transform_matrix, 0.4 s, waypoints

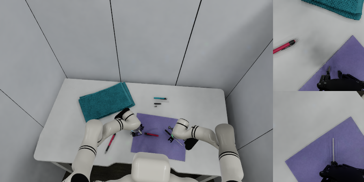R 356 -150 34, 15 -2 -99, -76 63 -13, 2. L 374 62 36, 11 -10 -99, 67 -72 14, 27. Camera -44 44 1316, 48 3 -87, 5 -100 -1
right matrix: -0.628 -0.764 0.146 0.356 -0.774 0.632 -0.024 -0.150 -0.074 -0.128 -0.989 0.034; gripper: 0.002
left matrix: 0.731 0.674 0.108 0.374 0.683 -0.725 -0.095 0.062 0.014 0.143 -0.990 0.036; gripper: 0.027

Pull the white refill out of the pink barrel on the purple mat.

right matrix: -0.378 -0.913 0.153 0.358 -0.925 0.379 -0.022 -0.149 -0.038 -0.150 -0.988 0.036; gripper: 0.000
left matrix: 0.789 0.602 0.121 0.372 0.611 -0.789 -0.063 0.061 0.058 0.124 -0.991 0.038; gripper: 0.028
